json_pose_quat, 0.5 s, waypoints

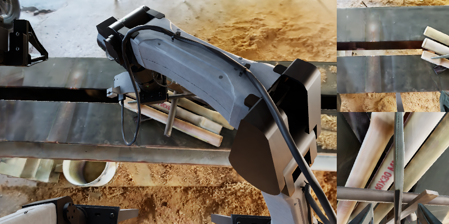R 326 56 105, 21 -12 -97, 97 14 20, 45. L 277 297 304, 48 1 -88, 0 -100 -1, 98. Camera 49 3 554, 44 5 -90, 5 -100 -3
{"right": {"position": [0.326, 0.056, 0.105], "rotation": [0.121, 0.655, 0.745, 0.025], "gripper": 0.045}, "left": {"position": [0.277, 0.297, 0.304], "rotation": [0.006, -0.969, -0.001, -0.246], "gripper": 0.098}}

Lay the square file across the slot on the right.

{"right": {"position": [0.341, 0.046, 0.053], "rotation": [0.121, 0.656, 0.745, 0.024], "gripper": 0.036}}
